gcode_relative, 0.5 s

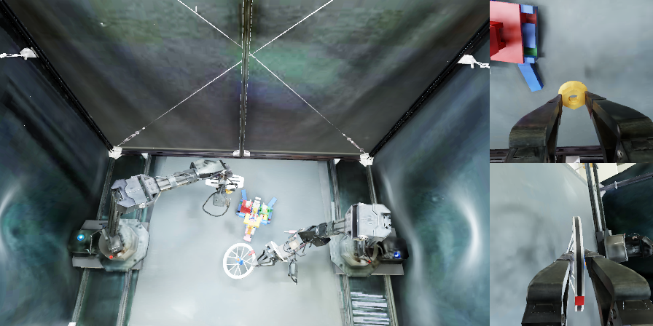R -71 -61 98, -47 83 -30, 14 41 90, 9. L 236 52 77, -3 -10 -99, 10 99 -10, 23. Camera -202 5 1269, 43 -2 -90, 2 -100 3

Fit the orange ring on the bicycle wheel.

T1 G91 G1 X0.0 Y0.0 Z0.0 A0.0 B0.0 C0.0 S0.0
T2 G91 G1 X-67.6 Y6.5 Z15.9 A-3.0 B1.1 C0.4 S0.0
